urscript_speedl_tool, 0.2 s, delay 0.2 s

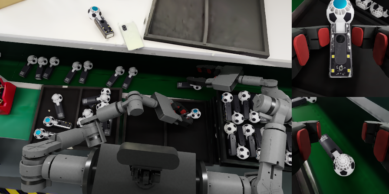R 345 1109 663, -66 59 46, 63 9 77, 106. L 289 1167 382, 75 66 -2, 23 -29 -93, 28. Camera 1226, 2 91 41, 100 -2 0

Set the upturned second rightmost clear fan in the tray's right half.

speedl(in_tool([0.000, 0.000, 0.000, 0.00, 0.00, 0.00]), a=5) # right
rq_move(0) # right
speedl(in_tool([-0.011, 0.021, 0.013, 0.08, -0.11, 0.47]), a=5) # left
rq_move(210) # left
